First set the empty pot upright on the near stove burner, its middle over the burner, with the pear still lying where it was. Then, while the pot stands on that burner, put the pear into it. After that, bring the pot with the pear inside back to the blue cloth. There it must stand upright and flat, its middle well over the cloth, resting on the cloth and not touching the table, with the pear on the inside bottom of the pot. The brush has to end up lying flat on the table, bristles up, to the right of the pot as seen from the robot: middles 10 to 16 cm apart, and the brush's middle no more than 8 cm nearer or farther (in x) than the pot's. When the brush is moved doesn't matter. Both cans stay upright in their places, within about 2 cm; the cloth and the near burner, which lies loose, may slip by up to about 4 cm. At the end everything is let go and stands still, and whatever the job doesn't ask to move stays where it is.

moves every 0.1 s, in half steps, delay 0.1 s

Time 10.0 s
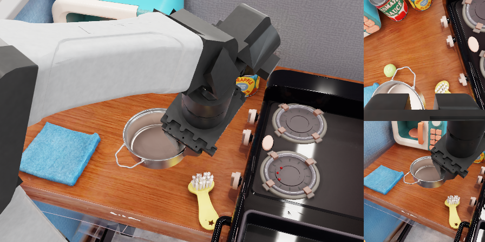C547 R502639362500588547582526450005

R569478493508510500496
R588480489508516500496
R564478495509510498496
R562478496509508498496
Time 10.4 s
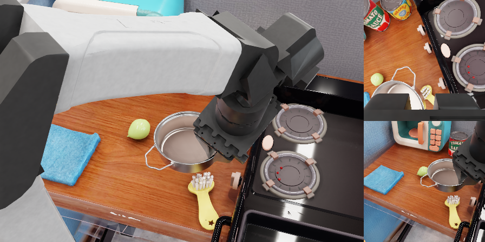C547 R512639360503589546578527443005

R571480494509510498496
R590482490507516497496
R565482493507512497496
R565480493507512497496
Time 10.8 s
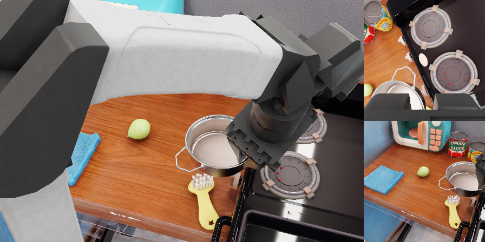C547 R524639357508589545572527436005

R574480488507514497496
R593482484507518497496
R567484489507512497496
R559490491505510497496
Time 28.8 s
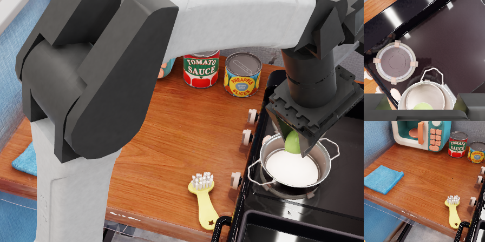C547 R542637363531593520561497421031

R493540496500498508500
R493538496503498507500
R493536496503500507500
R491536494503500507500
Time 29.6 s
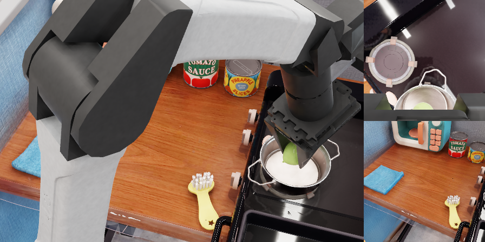C547 R542643362530593520561497421031

R495520497503500507500
R495518497503500507500
R493516496
R496510499
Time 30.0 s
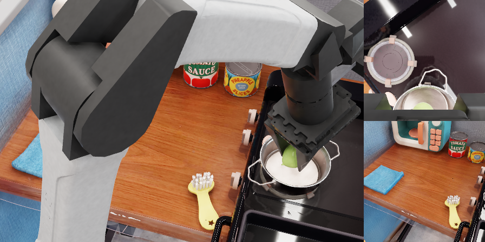C547 R541644362529594520561498421031

R498504500
hold
hold
hold
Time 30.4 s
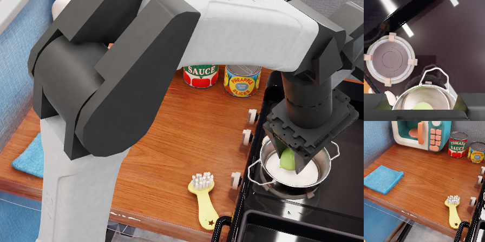C547 R541646362527594521561500421031

hold
R500498500498500500517
R500498500498500500517
R502498500500500498510
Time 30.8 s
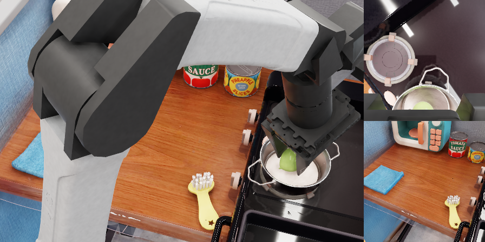C547 R541646362527594521561500421044

hold
hold
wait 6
R500476500
R500456500503500495500
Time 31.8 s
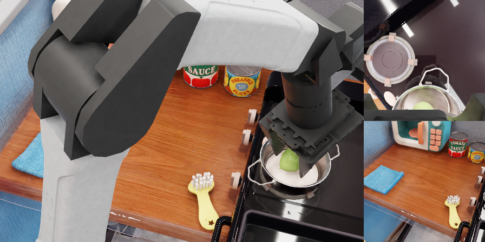C547 R541646362527594521562500421048

R505424497508500491500
R515390497515500485500
R528400481526502491500
R540422471535502497500
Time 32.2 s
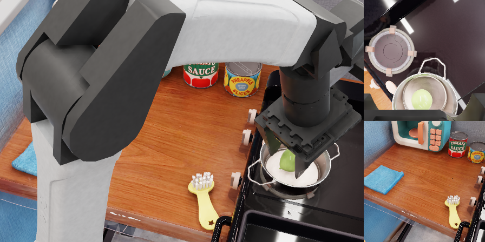C547 R538642359524595519562500421048

R528454473530500504500
R516472481525494509500
R508476489523492507500
R509478494523492507500
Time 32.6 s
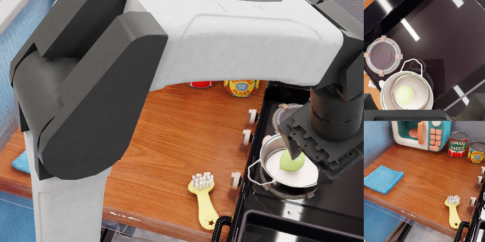C547 R544636352524592531558512419048

R512480492520494504500
R509482494517494506500
R506484501514496503500
R508486502512496502500
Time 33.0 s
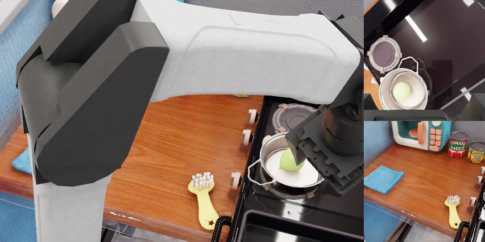C547 R545636349521590537558519421048

R508488500512496502500
R511490494511498504500
R512492492511498506500
R509492498509498504500
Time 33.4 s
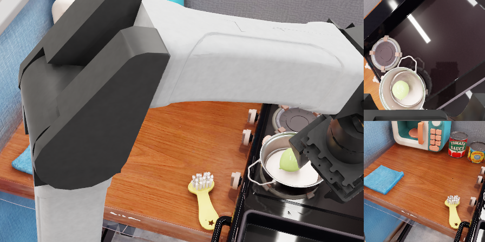C547 R545635347518589541558524422048

R511488506508498502500
R510484510506498499500
R511484508
R511484508
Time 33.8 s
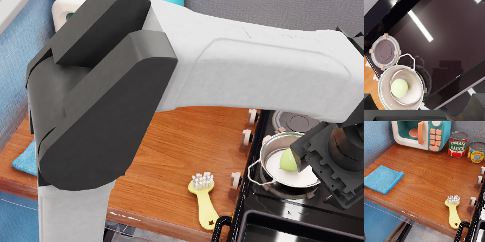C547 R545636346516589543558527423048

R511484508
R511488506
R507492504
R502498500
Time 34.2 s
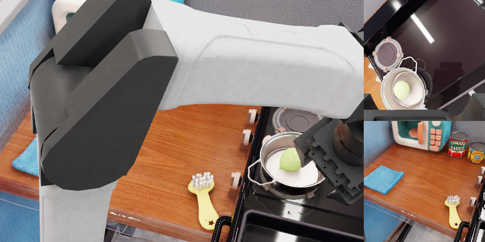C547 R546634347517588545559528424048

hold
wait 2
R502518509500500500483
R505532515500500500483
R504542519500500500494
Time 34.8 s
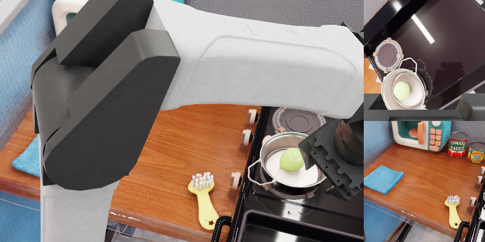C547 R547635348517587545559528424030

R495542515497500504506
R485544513496502507500
R481544514496500507500
R479542512496500507500
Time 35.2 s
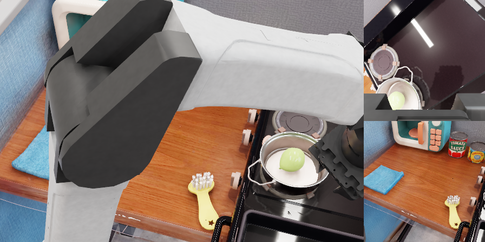C547 R550638349520586546560527424030

R478540510496502507500
R480538510496502507500
R479540512494502507500
R480538510494502507500
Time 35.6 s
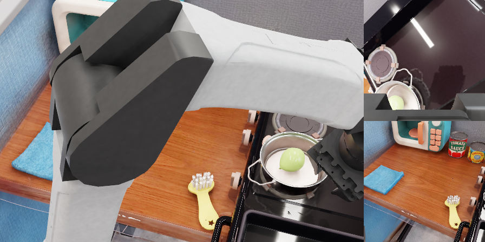C547 R551640351520586546560527424030

R478534506494502507500
R479530502494502507500
R480526500495502505500
R480526500495502505500
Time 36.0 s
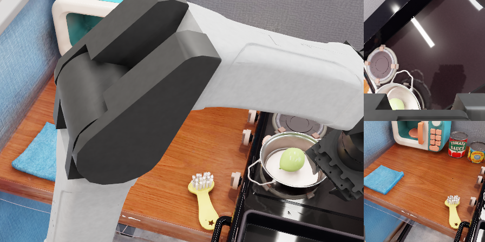C547 R551642352519586547559528424030

R480524500494502507500
R480522500495502505500
R484518501495500505500
R490512498
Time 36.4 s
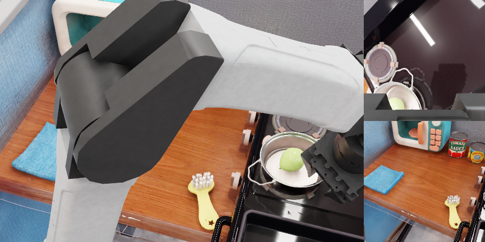C547 R549644352518587546559528424030

hold
hold
hold
hold
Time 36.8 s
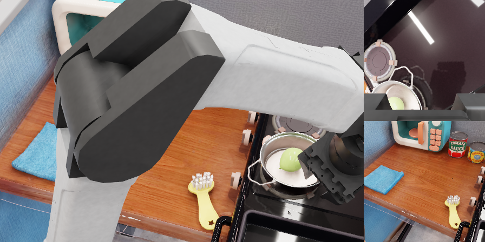C547 R548645352517588545559527424030

hold
R500500500500500500470
R500500500500500500470
R500500500500500500485
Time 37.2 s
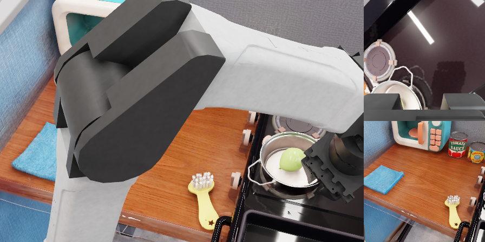C547 R548645352517588545558527424010

R500500500500500500495
R500500500500500500495
R500500500500500500495
R498476502501500496495
R498450502504500493495
R470442508504492491495
